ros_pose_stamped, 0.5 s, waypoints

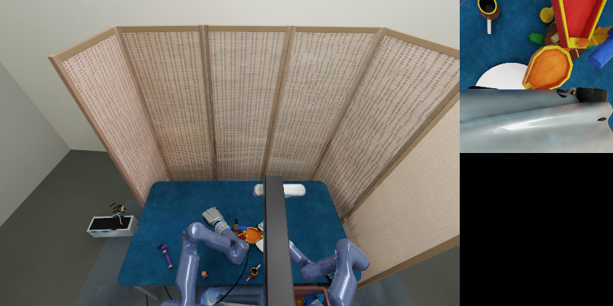R 406 -86 203, 8 24 -97, 60 76 24, 15, tips -31 88 127, -30 126 130, -28 83 92, -42 84 79, -72 97 93. L 438 168 253, 19 -23 -96, 82 57 2, 12, tips 15 88 119, 13 123 123, 15 85 84, 29 85 71, 58 99 87. Camera -56 73 1302, 70 4 -72, 5 -100 0
right_pose: {position: {x: 0.4065, y: -0.0858, z: 0.2027}, orientation: {x: -0.320, y: -0.938, z: -0.129, w: 0.000}}
right_gripper: {position: 0.0152}
right_thumb: {thumb_x: -0.0314, thumb_y: 0.0881, thumb_z: 0.1272}
right_index: {index_x: -0.0300, index_y: 0.1263, index_z: 0.1296}
right_middle: {middle_x: -0.0278, middle_y: 0.0834, middle_z: 0.0920}
right_ring: {ring_x: -0.0419, ring_y: 0.0841, ring_z: 0.0786}
right_little: {little_x: -0.0716, little_y: 0.0975, little_z: 0.0926}
left_pose: {position: {x: 0.4383, y: 0.1684, z: 0.2533}, orientation: {x: 0.462, y: 0.874, z: -0.059, w: 0.138}}
left_gripper: {position: 0.0124}
left_thumb: {thumb_x: 0.0149, thumb_y: 0.0880, thumb_z: 0.1195}
left_index: {index_x: 0.0130, index_y: 0.1229, index_z: 0.1229}
left_middle: {middle_x: 0.0149, middle_y: 0.0848, middle_z: 0.0843}
left_ring: {ring_x: 0.0292, ring_y: 0.0850, ring_z: 0.0711}
left_little: {little_x: 0.0579, little_y: 0.0988, little_z: 0.0873}

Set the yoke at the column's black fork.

right_pose: {position: {x: 0.4063, y: -0.0860, z: 0.2025}, orientation: {x: -0.320, y: -0.939, z: -0.129, w: 0.000}}
right_gripper: {position: 0.0178}
right_thumb: {thumb_x: -0.0314, thumb_y: 0.0882, thumb_z: 0.1272}
right_index: {index_x: -0.0299, index_y: 0.1258, index_z: 0.1295}
left_pose: {position: {x: 0.4051, y: 0.2137, z: 0.2487}, orientation: {x: 0.458, y: 0.870, z: -0.072, w: 0.164}}
left_gripper: {position: 0.0289}
left_thumb: {thumb_x: 0.0163, thumb_y: 0.0842, thumb_z: 0.1219}
left_index: {index_x: 0.0141, index_y: 0.1291, index_z: 0.1254}
left_little: {little_x: 0.0578, little_y: 0.0987, little_z: 0.0872}
